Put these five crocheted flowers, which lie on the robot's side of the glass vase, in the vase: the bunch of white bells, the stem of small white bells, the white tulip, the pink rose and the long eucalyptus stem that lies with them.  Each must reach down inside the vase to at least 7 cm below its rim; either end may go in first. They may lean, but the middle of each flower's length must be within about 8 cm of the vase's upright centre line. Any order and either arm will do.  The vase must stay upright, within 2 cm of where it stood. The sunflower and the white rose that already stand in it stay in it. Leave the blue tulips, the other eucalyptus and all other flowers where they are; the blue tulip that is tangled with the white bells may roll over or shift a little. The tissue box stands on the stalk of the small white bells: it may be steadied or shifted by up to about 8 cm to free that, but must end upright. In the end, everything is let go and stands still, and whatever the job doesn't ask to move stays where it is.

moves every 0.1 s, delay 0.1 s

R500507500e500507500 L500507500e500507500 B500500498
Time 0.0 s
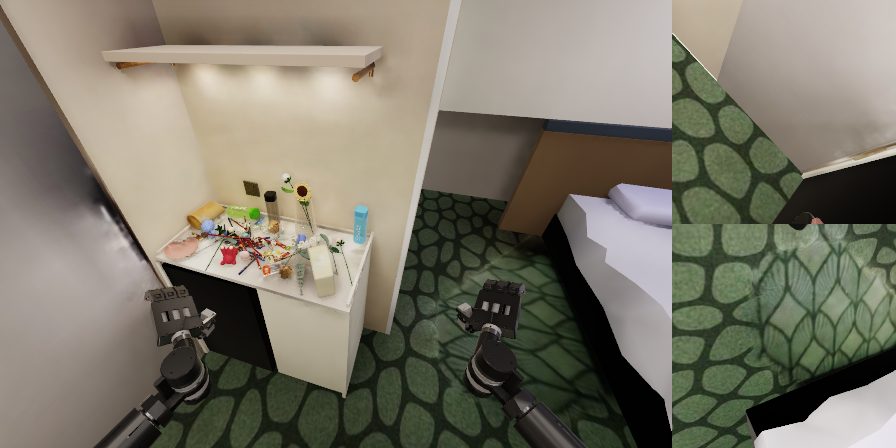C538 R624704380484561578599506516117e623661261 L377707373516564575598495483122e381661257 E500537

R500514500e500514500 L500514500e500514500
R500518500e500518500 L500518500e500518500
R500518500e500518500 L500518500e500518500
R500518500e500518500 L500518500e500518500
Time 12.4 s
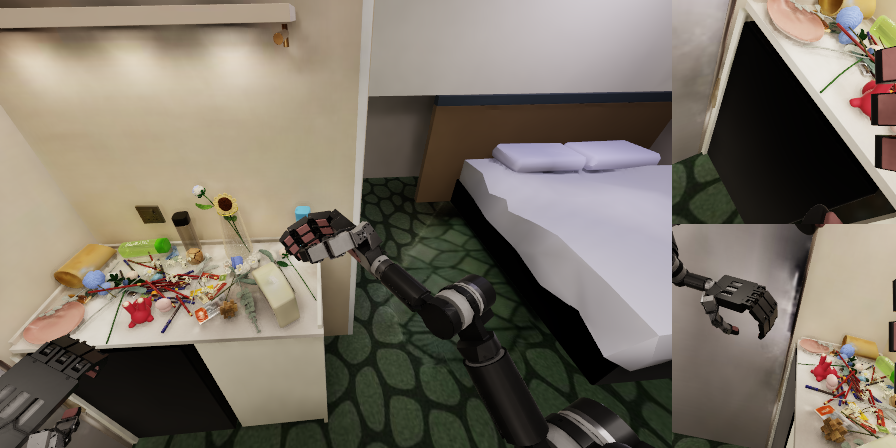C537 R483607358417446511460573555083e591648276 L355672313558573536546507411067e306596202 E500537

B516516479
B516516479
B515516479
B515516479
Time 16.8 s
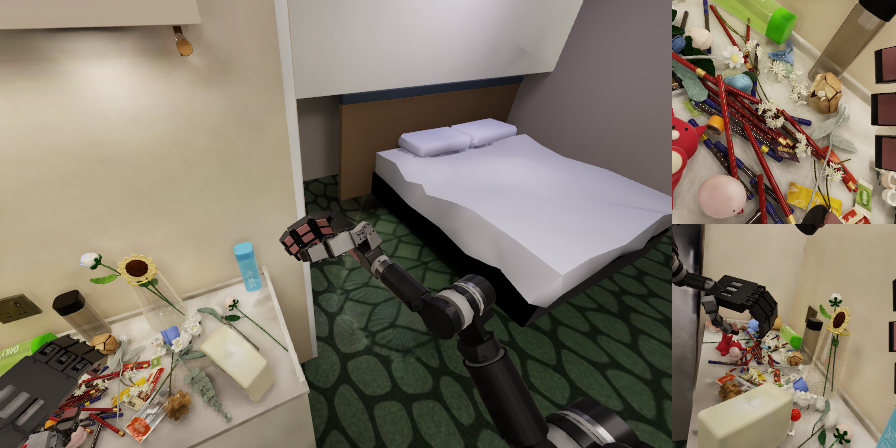C538 R479606361417446511460573555083e587647278 L352671316558573536546507411067e303595204 E500537

B511513484
B508510489
B505506492
hold
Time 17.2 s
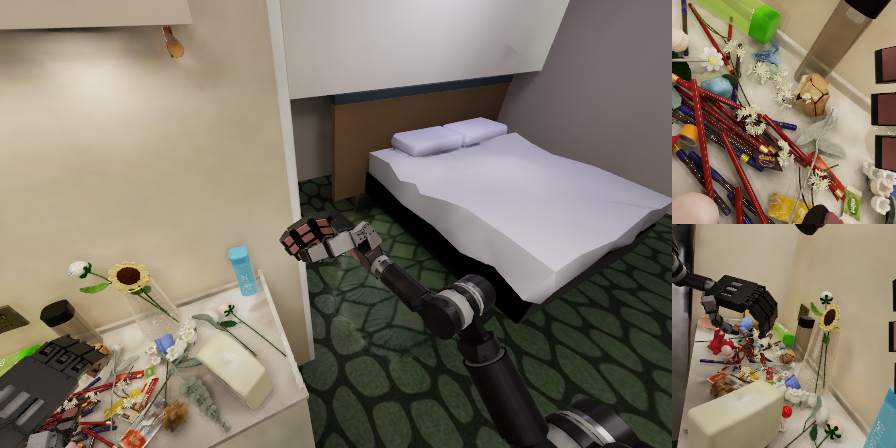C538 R480604359417446510459573554083e590646277 L353670312557573537547507412067e306593200 E500537

hold
hold
hold
hold
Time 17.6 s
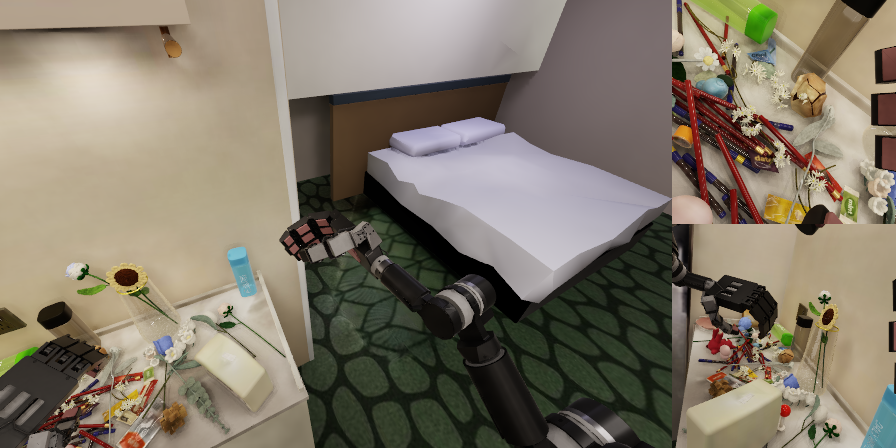C538 R480604358417446510459573554083e590646277 L353670312557573537547507412067e306593200 E502539

hold
E695556
E695556
E650522
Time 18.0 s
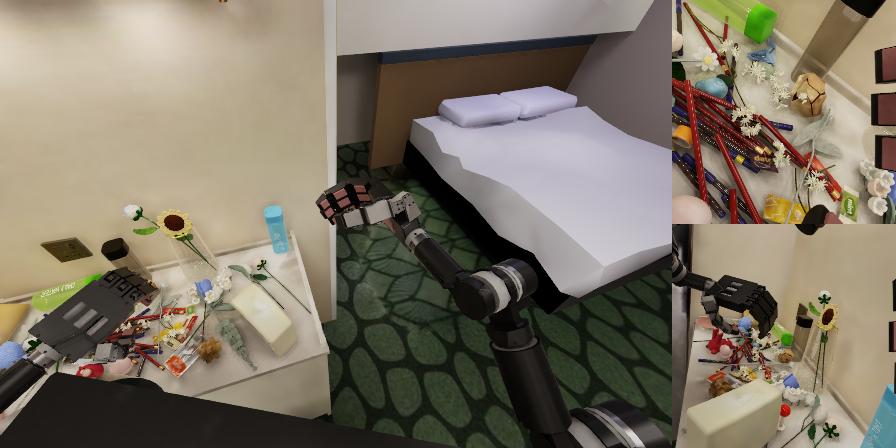C544 R502608361419446521467573559083e599649265 L370673333562573528534507406067e307597228 E516545

E580502
E521501
hold
hold
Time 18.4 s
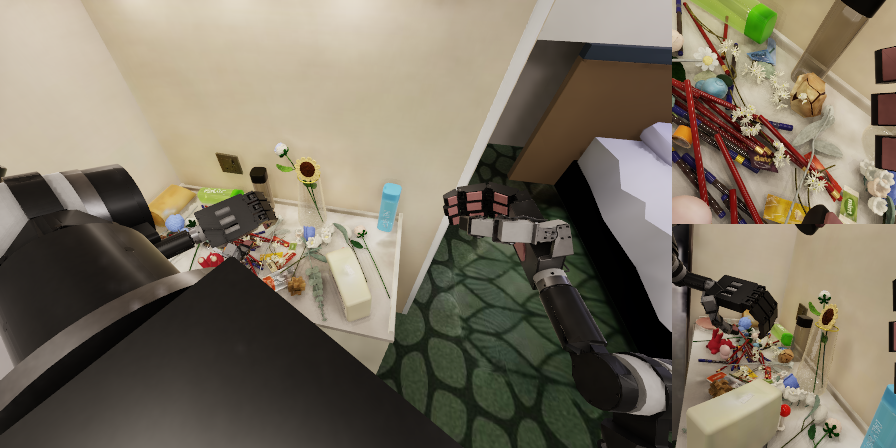C549 R565601342441446560502573568083e600642211 L437666385568573493482507402067e330590327 E539549

L507499501500500500495
L515498501500499500495
L529495503500498498500
L541493504499497497500
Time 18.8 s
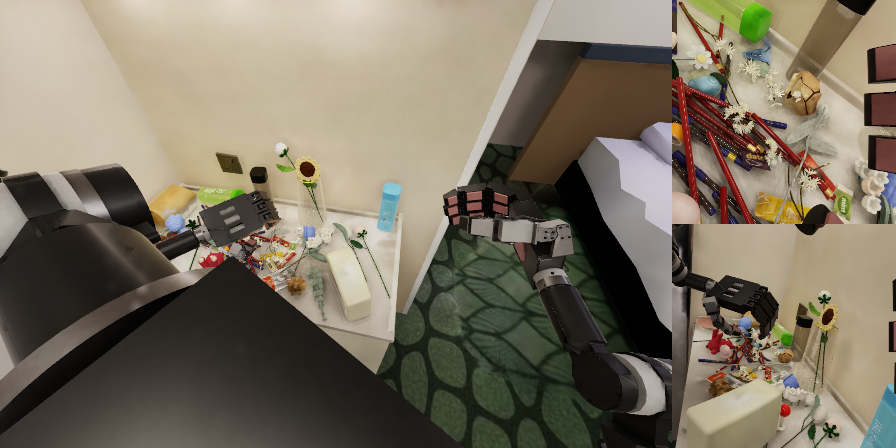C549 R565601342441446560502573568083e600642211 L444666386568573494483508402062e333598326 E539549

L551491506499497496500
L559490507499497496500
L562488507499496495500e543559502
L564488506498496494500e550555512
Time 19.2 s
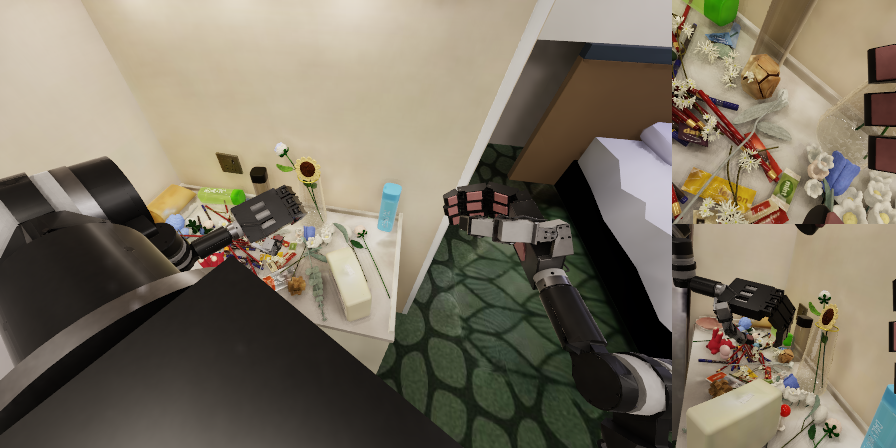C549 R565601342441446560502573568083e600642211 L467662389570571498489508401062e346619326 E539549

L562489506499496495500
L563489506499497496500
L563494507498497496500
L560499508499497496500
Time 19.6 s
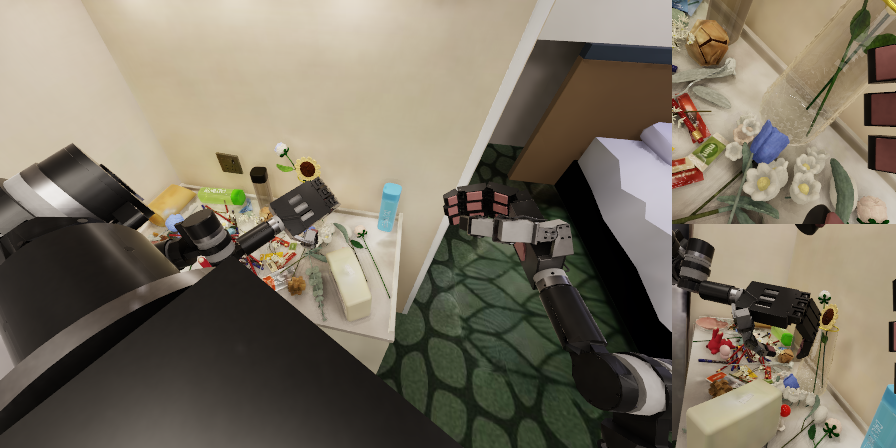C549 R565601342441446560502573568083e600642211 L493660393574567501495507400062e370638332 E539549

L556510511498497496500
L551519513496498497500
L547530515495498498500
L545536517495498497500
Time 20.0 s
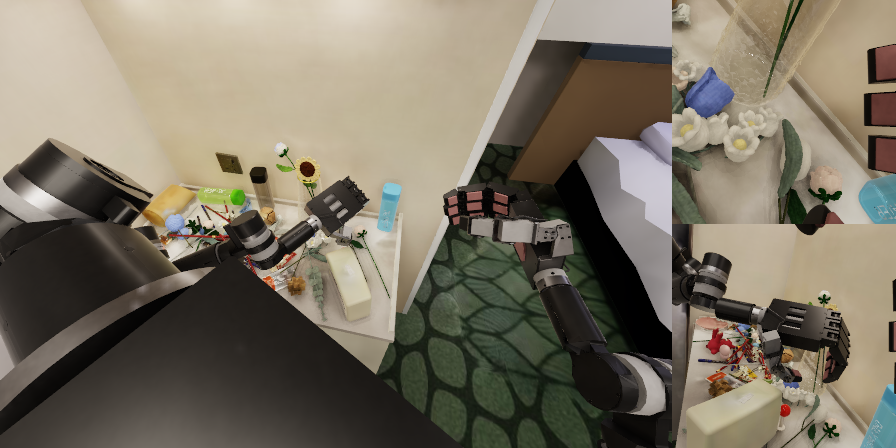C549 R565601342441446560502573568083e600642211 L515668399577564501500502400062e394648333 E539549

L538533515496498498500
L532528513497498499500
L523520509497499499500
L514512506e517500501
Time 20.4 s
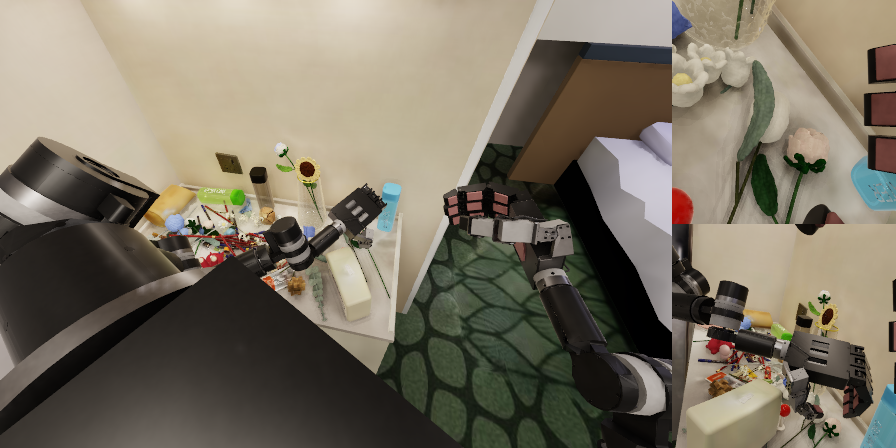C549 R565601342441446560502573568083e600642211 L529680404578562499502496400062e410652330 E539549

L507505503
L502501500
hold
hold
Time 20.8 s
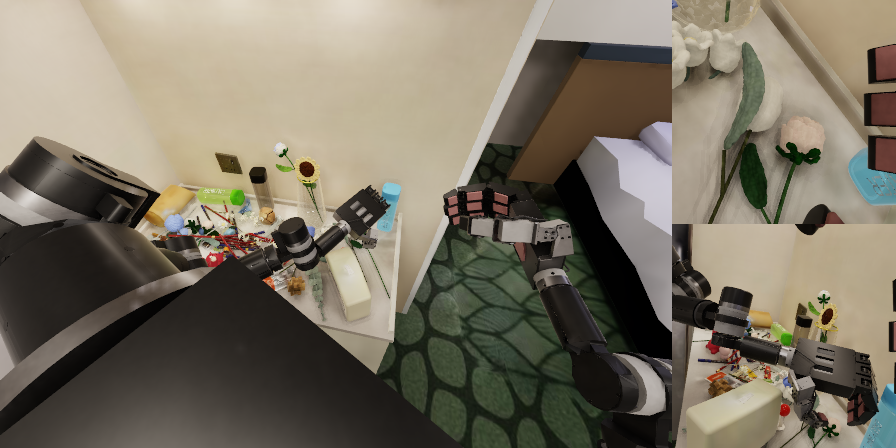C549 R565601342441446560502573568083e600642211 L531682405579562499502496400062e413652330 E539549

L497502503
L495504507500499500500
L489509514499497500500
L485513518499497500500
L485514518
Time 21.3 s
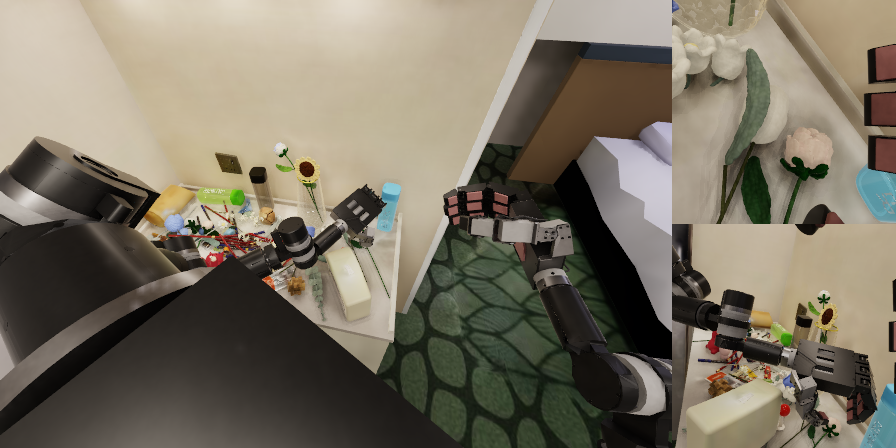C549 R565601342441446560502573568083e600642211 L527685411579561501505495400062e413652330 E539549

L487515516500498501500
L491516510
L496516505
L498515502
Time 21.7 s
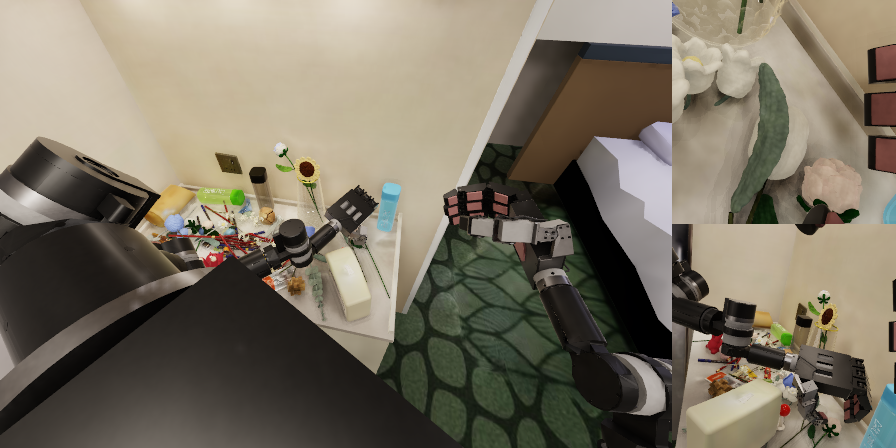C549 R565601342441446560502573568083e600642211 L523692415579562502506495400062e413652328 E539549

L499515500
L500512500
L500508500
L501504502500500500494
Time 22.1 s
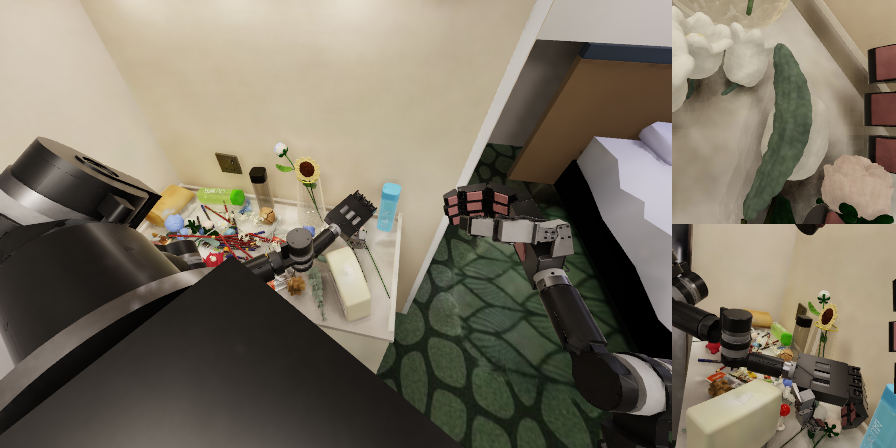C549 R565601342441446560502573568083e600642211 L523697415578562502507495400062e414653328 E539549

L501501503500500500494
L501500504500500500490
L501501505500500500488
L501501504500500500488
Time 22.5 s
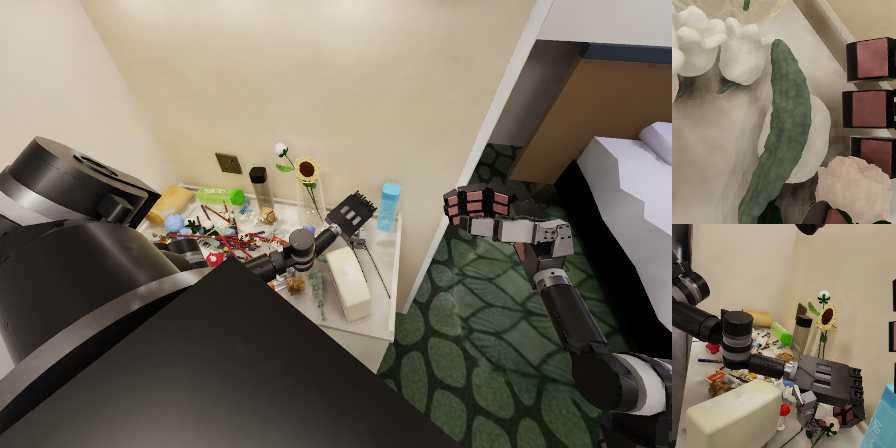C549 R565601342441446560502573568083e600642211 L523698417578562502507495400043e415652329 E539549

L500500502500500500486
hold
hold
hold
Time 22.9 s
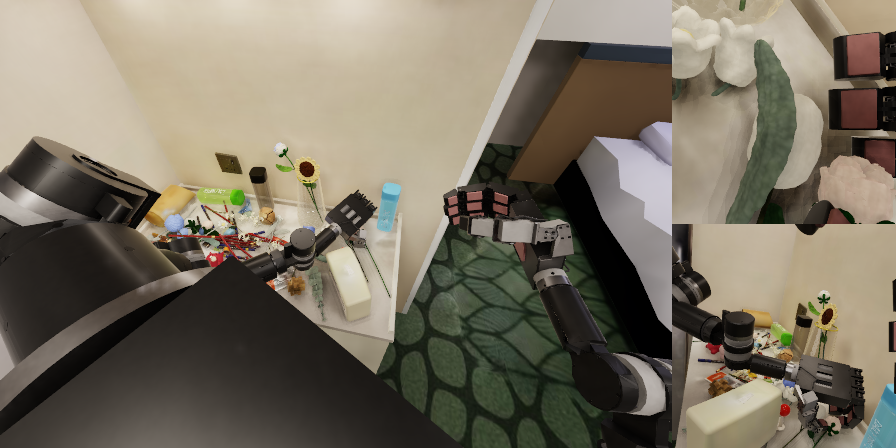C549 R565601342441446560502573568083e600642211 L523698417578562502507495400029e415652329 E539549

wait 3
L500496499
L499491498
L497483496
L495476494
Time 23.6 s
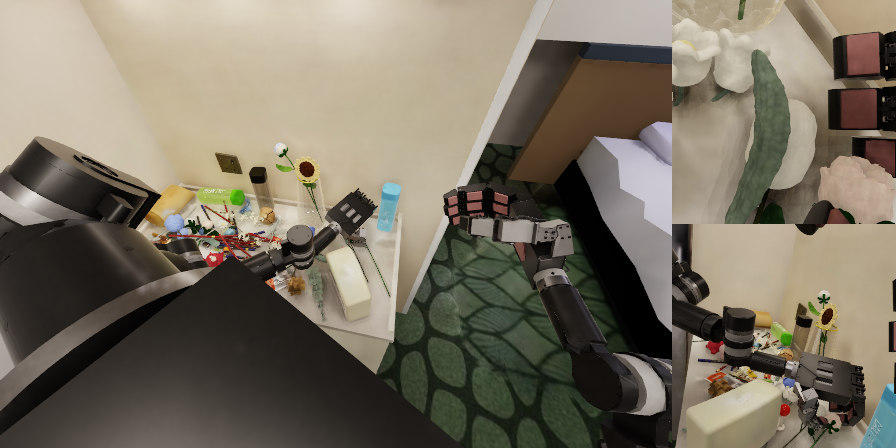C549 R565601342441446560502573568083e600642211 L523693417578563502506496400029e413652329 E539549

L494473492
L494470490
L495472490
L496474492
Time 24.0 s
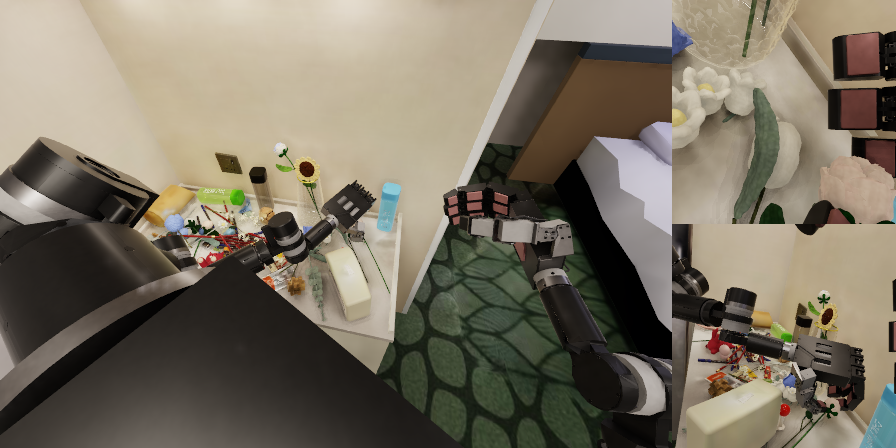C549 R565601342441446560502573568083e600642211 L520681413578562502507495400029e407651331 E539549

L497481494
L498488496
L499495498
hold
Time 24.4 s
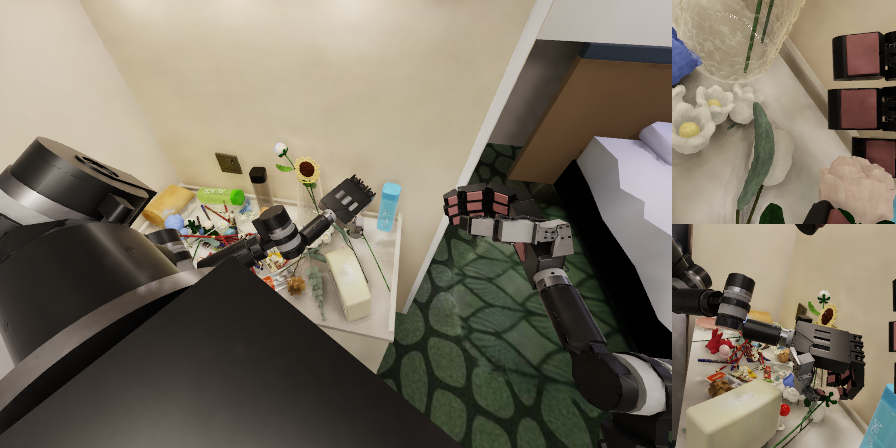C549 R565601342441446560502573568083e600642211 L519675411579562502507495400029e404650334 E539549

hold
hold
L498494501502499500500
L497489501504499501500
L494480501508499501500
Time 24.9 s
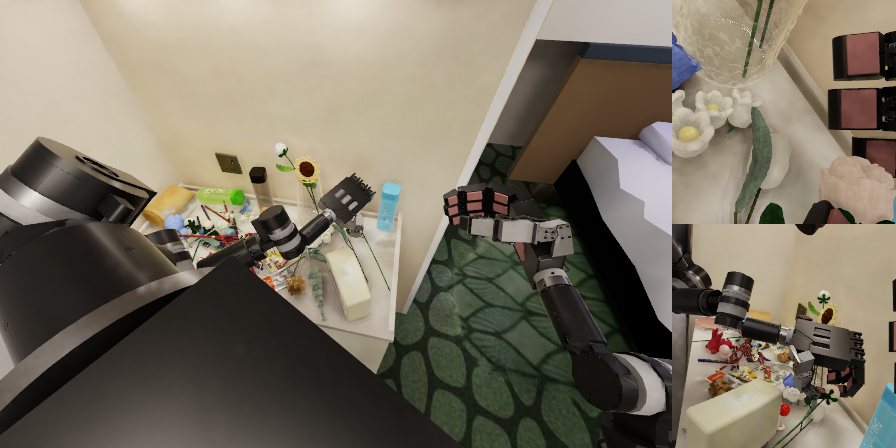C549 R565601342441446560502573568083e600642211 L518673411578562505507498400029e403650333 E539549

L491472503511498500500
L488462503514497501500
L486454504517497501500
L485450504519497501500
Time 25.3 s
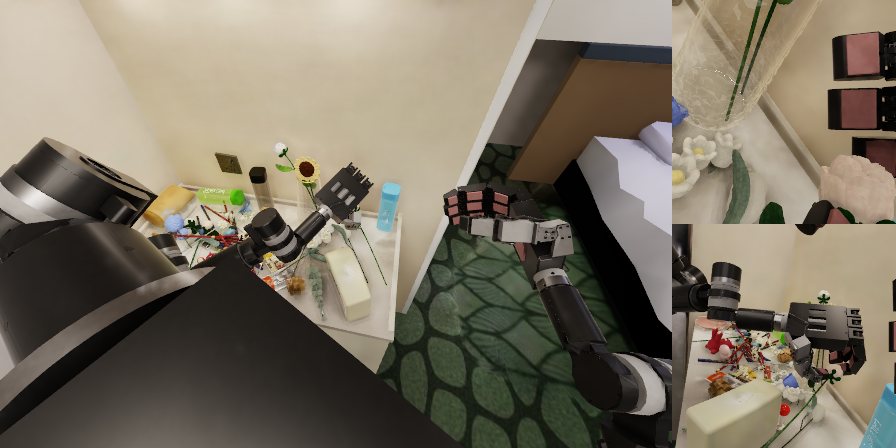C549 R565601342441446560502573568083e600642211 L513656413577561521511520403029e401651330 E539549

L483448505520496501500
L483447505520496501500
L483447505521496502500
L483446505521496501500
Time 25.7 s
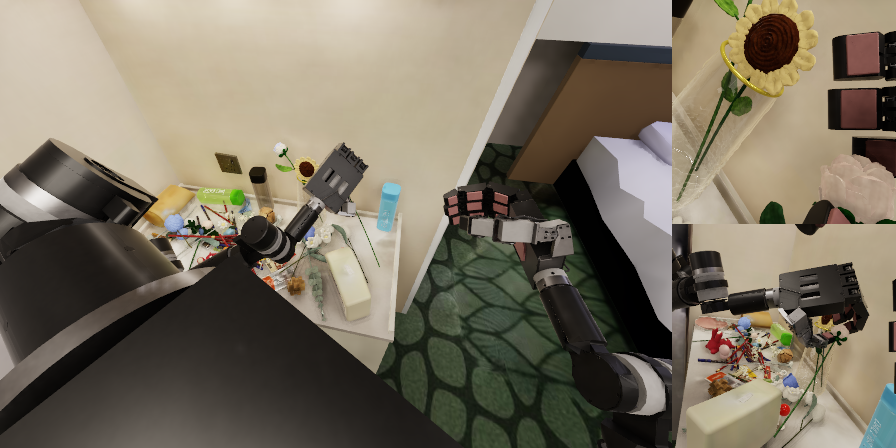C549 R565601342441446560502573568083e600642211 L506633415573552544516550415029e399650329 E539549

L483446505521497501500
L483445505521497502500e488491522
L484446505521496502500
L484446505521496501500
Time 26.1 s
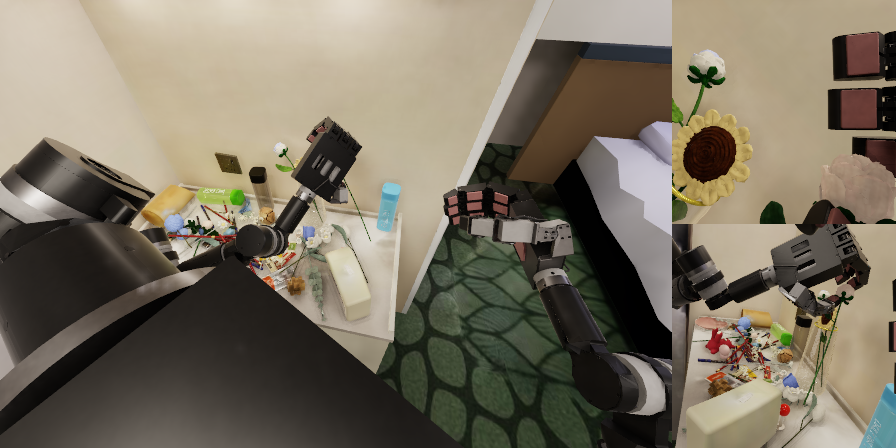C549 R565601342441446560502573568083e600642211 L498609417570536562519574436029e394647336 E539549

L483446506521496501500
L480447505520497503500
L478450504519497504500
L471455503518498505500
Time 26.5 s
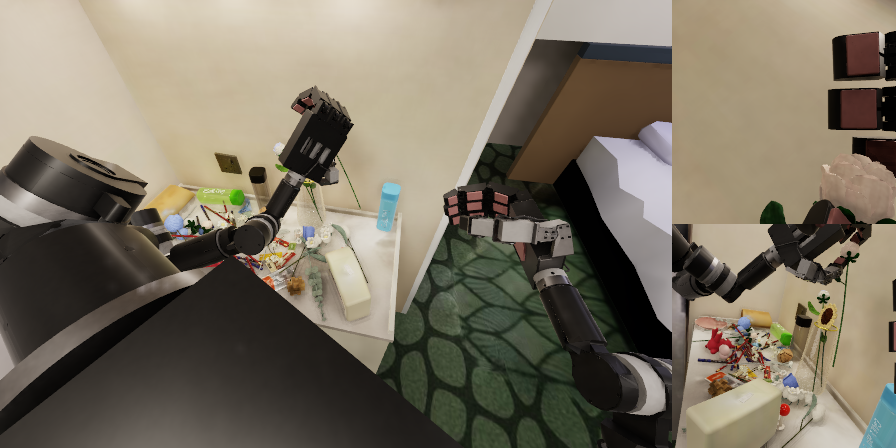C549 R565601342441446560502573568083e600642211 L490586419565518574518591462029e385639346 E539549

L466460502516500507500
L462467501514501510500
L458472500513500511500
L462480499510500510500
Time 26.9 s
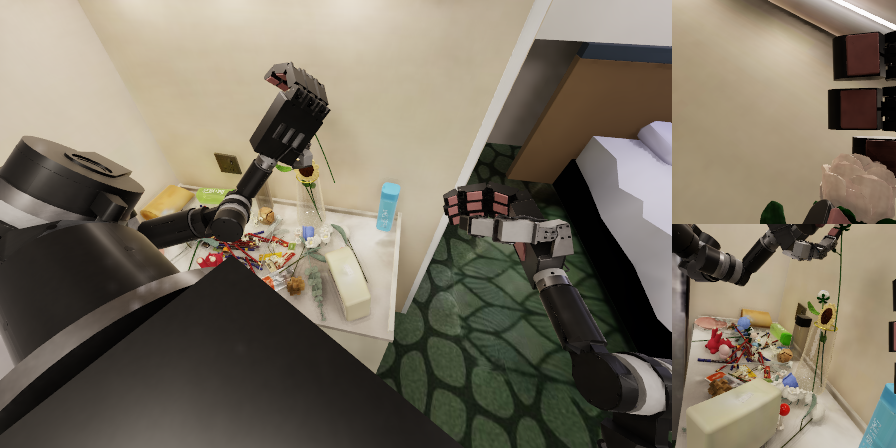C549 R565601342441446560502573568083e600642211 L474571419564510576505598483029e366624352 E539549

L468486498507501509500
L478491499504501506500
L485494500503500504500e484486493
L492497500e493496494
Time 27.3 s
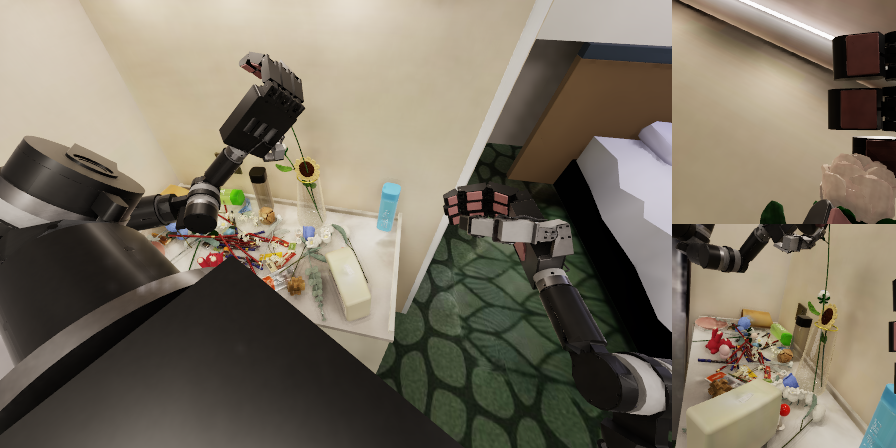C549 R565601342441446560502573568083e600642211 L464566418565511576496599490029e352612351 E539549

L498500500
hold
hold
L499503501
L499505501
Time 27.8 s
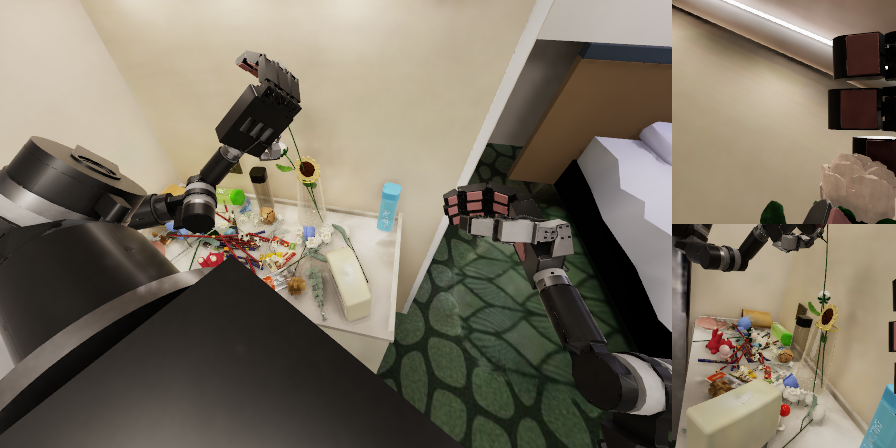C549 R565601342441446560502573568083e600642211 L463566419564511576495599490029e351612350 E539549

L500511501
L500515502
L501517502
L502517502
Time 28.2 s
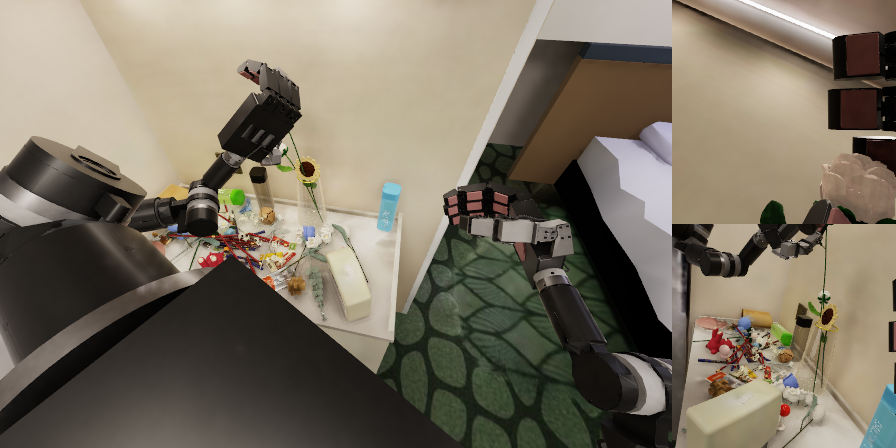C549 R565601342441446560502573568083e600642211 L463572419564511576495599490029e352613350 E539549

L503518502
L503517501e506511496
L505519501e506511496
L506521502500500502500
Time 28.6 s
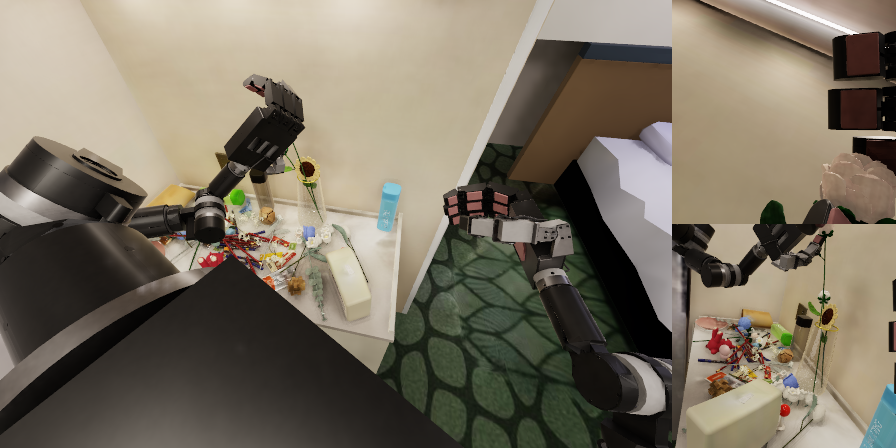C549 R565601342441446560502573568083e600642211 L464580420564511576495599490029e354616349 E539549

L508522502500500504500
L510524502500499505500
L511526502499499505500
L511525502499500505500
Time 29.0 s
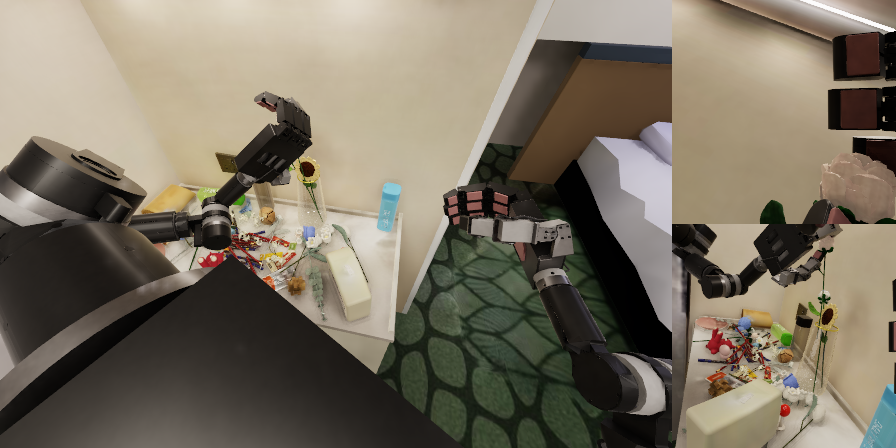C549 R565601342441446560502573568083e600642211 L468590421563515576488599490029e357619349 E539549

L512526502500500505500
L512525502500500505500
L512525501499500505500
L511526502500499505500
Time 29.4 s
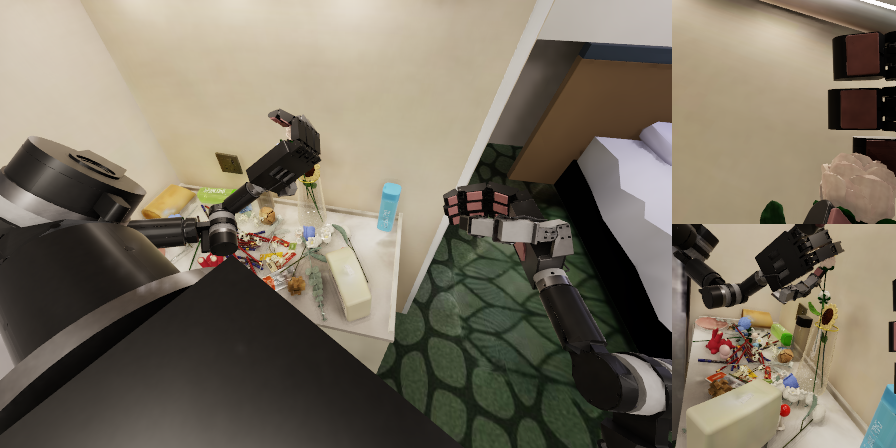C549 R565601342441446560502573568083e600642211 L474601422561521576481597489029e360622350 E539549

L511526502500499505500
L512526502499500505500
L512526502499500505500
L512526502500500506500
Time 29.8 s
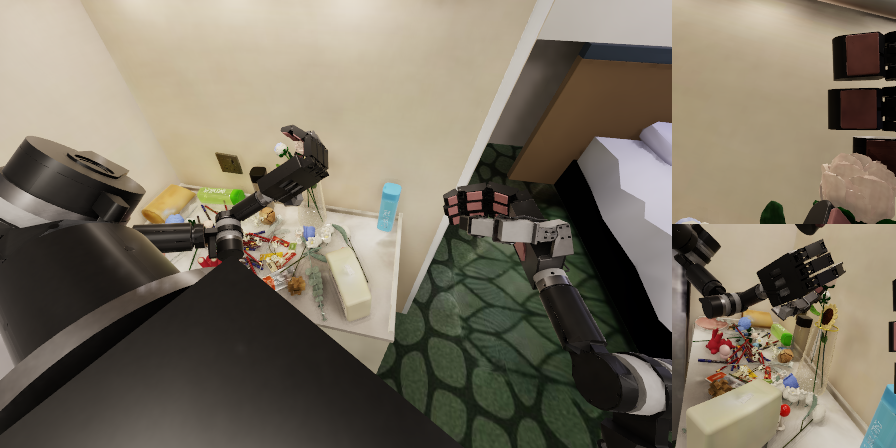C549 R565601342441446560502573568083e600642211 L478613423559526577473596488029e363625350 E539549

L511524501500500505500
L510522501500500504500e510512494
L508516501500500503500e508512492
L504511501500499502500
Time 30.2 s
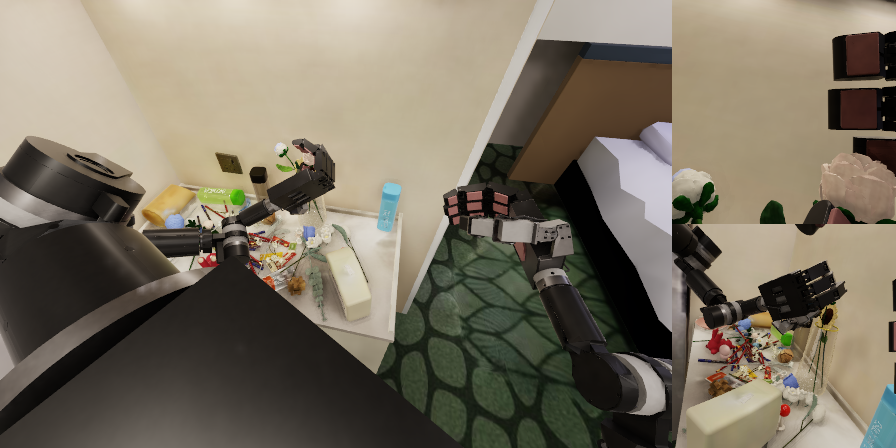C549 R565601342441446560502573568083e600642211 L483622423557530577467594488029e367628349 E539549

L502505501
hold
hold
hold
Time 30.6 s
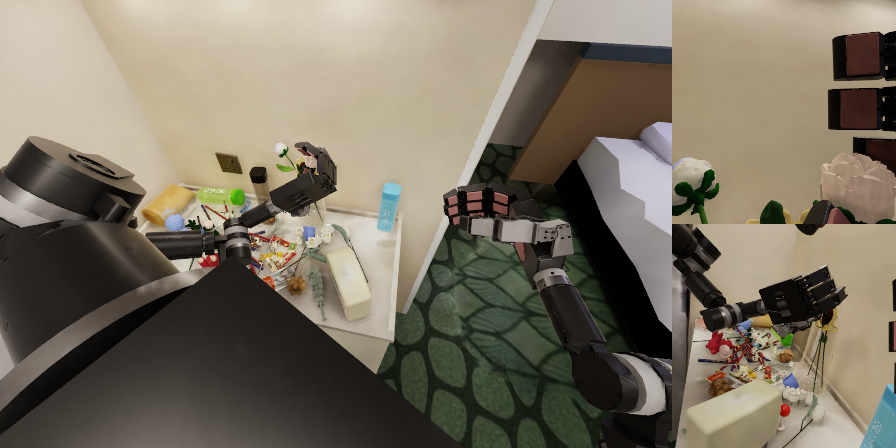C549 R565601342441446560502573568083e600642211 L483623423556530577466593488029e368630349 E539549

L500500500500500500506
L500500500500500500506
hold
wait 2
L500500500500500500515
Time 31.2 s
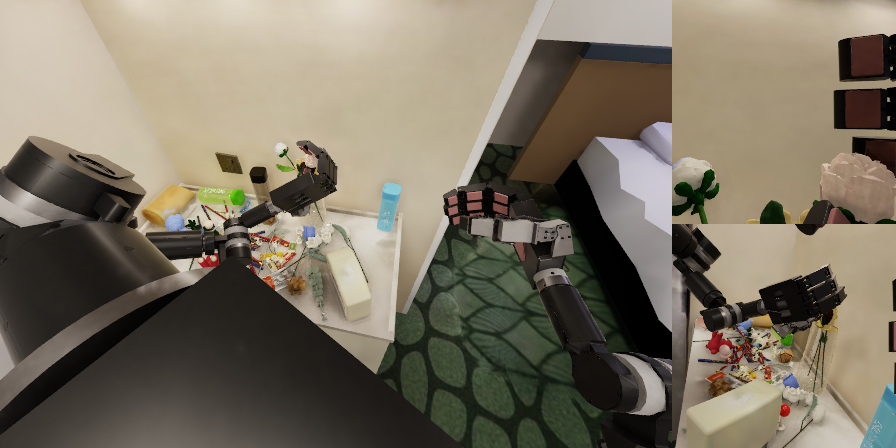C549 R565601342441446560502573568083e600642211 L483623423556530577466593488034e368630349 E539549

L501500500500500500515
L501500500
L500500500
hold
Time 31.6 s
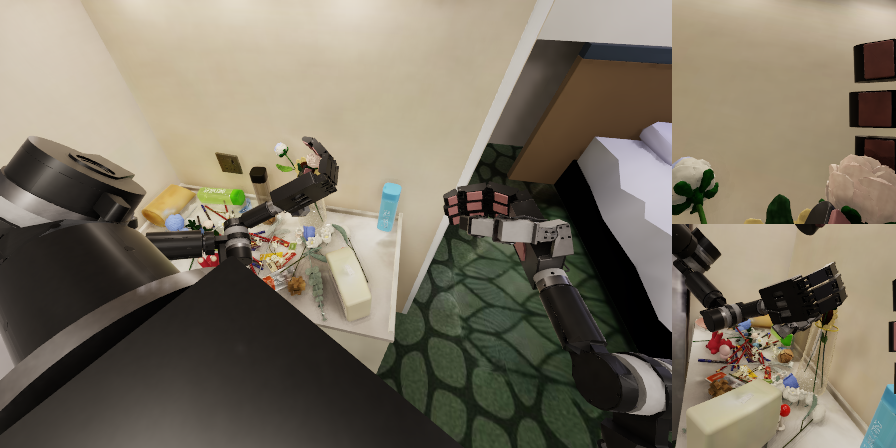C549 R565601342441446560502573568083e600642211 L483623423556530577466593488048e368630349 E539549

hold
hold
L500500500500500500516
L500500500500500500516
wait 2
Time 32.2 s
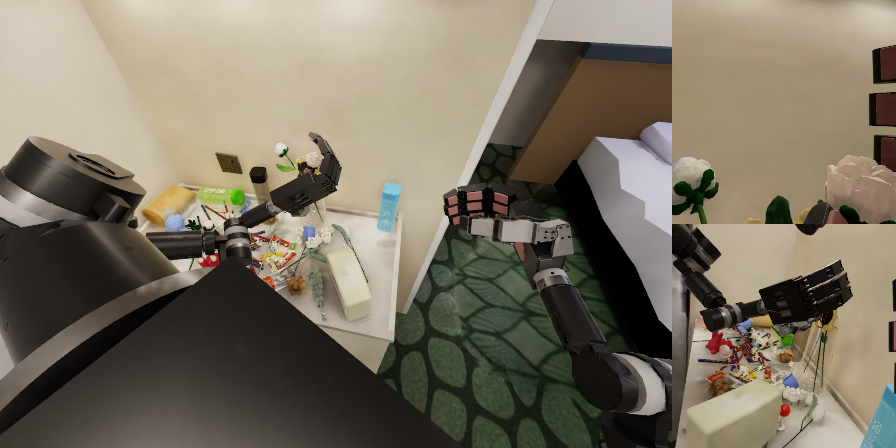C549 R565601342441446560502573568083e600642211 L483623423556530577466593488063e368630349 E539549

hold
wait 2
L500500499500500500508
L500500498500500500508
L499500493
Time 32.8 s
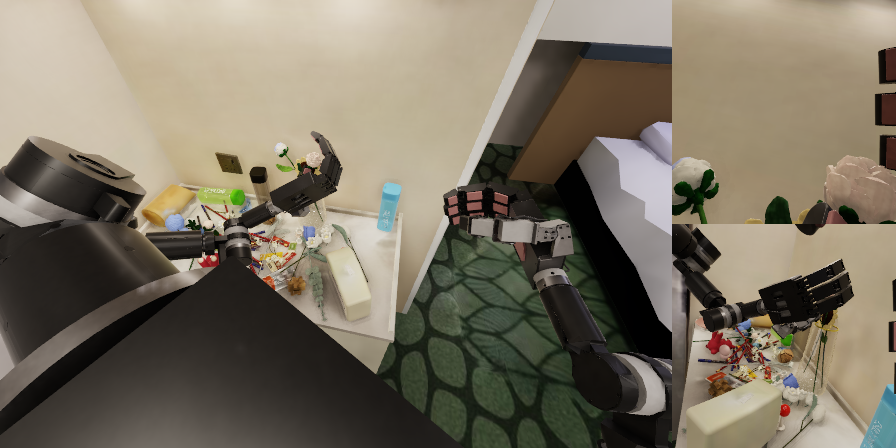C549 R565601342441446560502573568083e600642211 L483623423556530577466593488072e367630348 E539549

L499500488
L498500482
L497500478
L497500478
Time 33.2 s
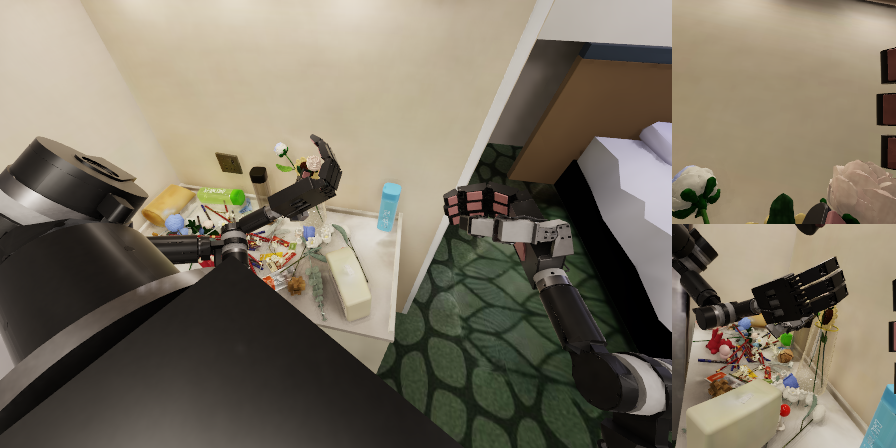C549 R565601342441446560502573568083e600642211 L482623416556530577466593488071e365630345 E539549

L498500478
L498500484
L499501491
L500501496
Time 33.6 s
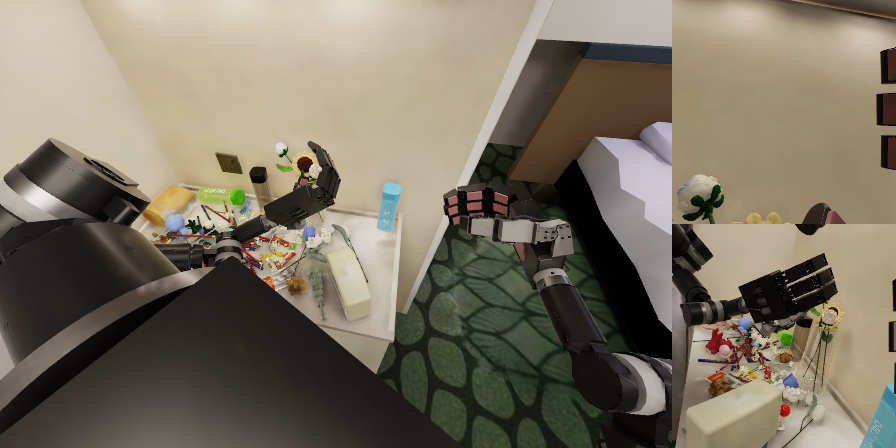C549 R565601342441446560502573568083e600642211 L482623409556530577466593488071e363630341 E539549

hold
hold
hold
hold
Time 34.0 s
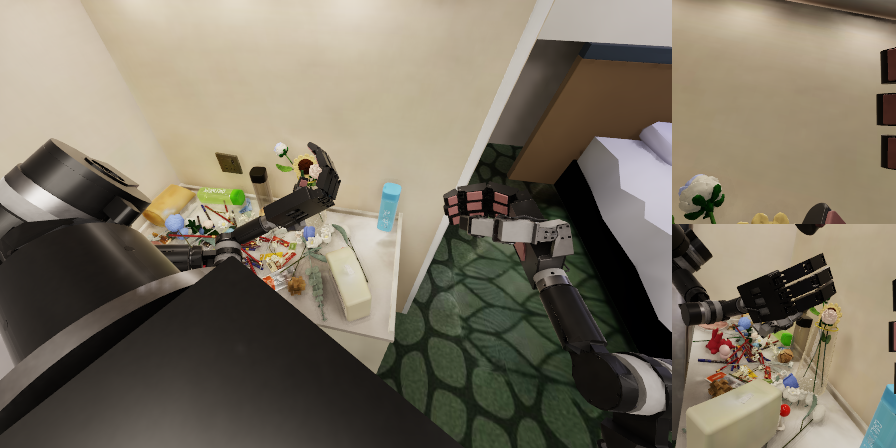C549 R565601342441446560502573568083e600642211 L482623408556530577466593488071e362631340 E539549

hold
L502504499497500502496
L505508499494500503500
L509515498489500504500
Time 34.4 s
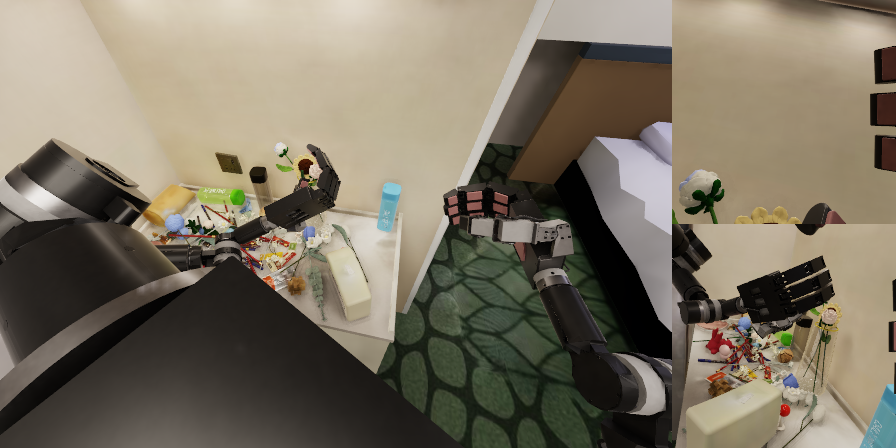C549 R565601342441446560502573568083e600642211 L483625408555535575464592484067e362631339 E539549

L513522497484501506500
L517528496480501507500
L519531496478500509500
L519531495477500509500
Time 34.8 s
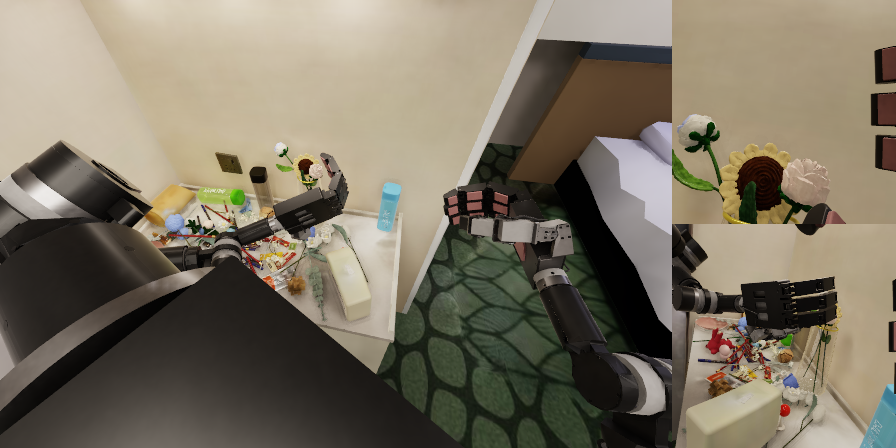C549 R565601342441446560502573568083e600642211 L490637407550562560453578458067e366635333 E539549

L519531496476500508500
L520532496476500508500
L521532496476500509500
L520530497477500508500
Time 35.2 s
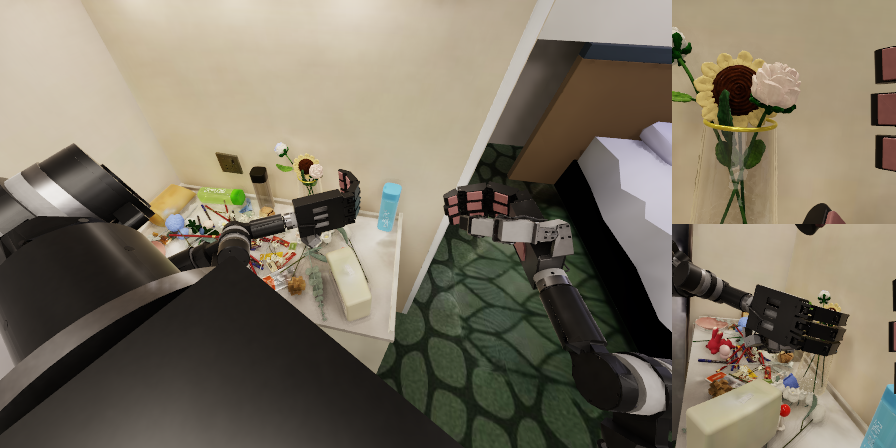C549 R565601342441446560502573568083e600642211 L499653405539587531443549434067e381646325 E539549

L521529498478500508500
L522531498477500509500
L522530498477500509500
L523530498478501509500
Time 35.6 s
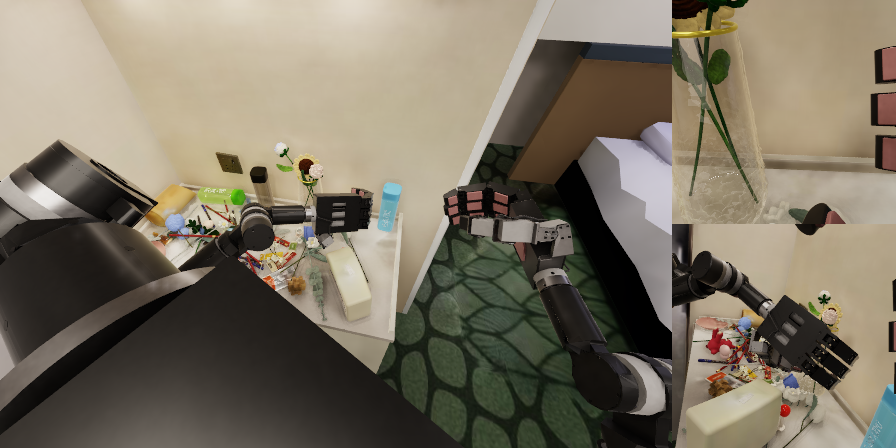C549 R565601342441446560502573568083e600642211 L508668403526596496439513422067e401650329 E539549

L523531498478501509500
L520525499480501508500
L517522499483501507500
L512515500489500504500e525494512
